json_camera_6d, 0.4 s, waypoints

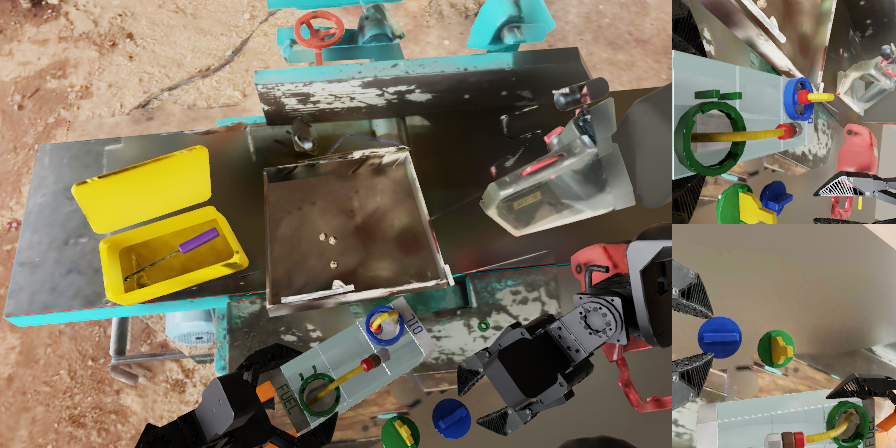R 177 232 647, -36 62 69, -49 -76 42, 34. L -14 221 706, 75 -15 65, 51 76 -41, 86. Camera 757, 0 -48 -88
{"right": {"position": [0.177, 0.232, 0.647], "rotation": [-0.790, 0.189, -0.584, -0.495, -0.759, 0.423], "gripper": 0.034}, "left": {"position": [-0.014, 0.221, 0.706], "rotation": [0.429, -0.637, -0.641, 0.507, 0.757, -0.412], "gripper": 0.086}}

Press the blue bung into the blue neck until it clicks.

{"right": {"position": [0.169, 0.244, 0.665], "rotation": [-0.779, 0.203, -0.594, -0.511, -0.754, 0.413], "gripper": 0.034}, "left": {"position": [-0.014, 0.221, 0.706], "rotation": [0.429, -0.636, -0.641, 0.508, 0.757, -0.411], "gripper": 0.045}}
